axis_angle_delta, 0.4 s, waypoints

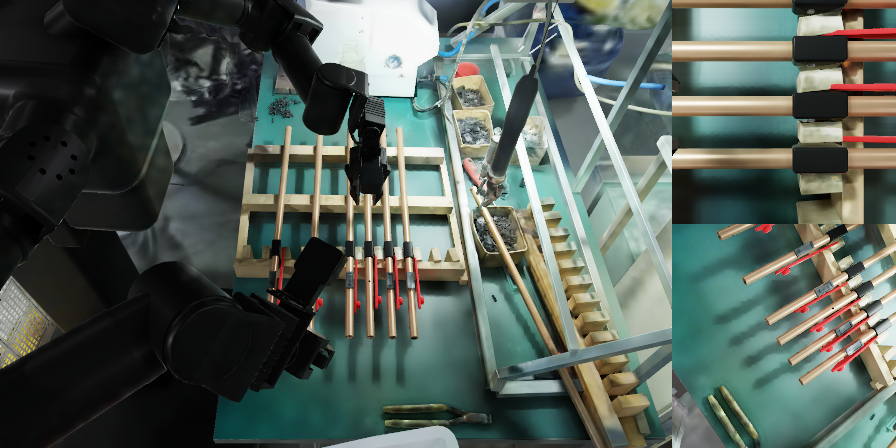R 330 -300 334, 21 37 -91, 87 -49 0, 29. L 403 158 115, 1 -11 -99, -100 -4 0, 29. Camera 384 -610 1039, -4 60 -80, 100 6 0

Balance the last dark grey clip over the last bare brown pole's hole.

right position: 0.0 0.0 0.0; rotation: 0.84 0.52 -0.12 0.1
left position: 2.2 16.1 -0.1; rotation: 0.51 -0.04 0.86 0.9; gripper: 3.0
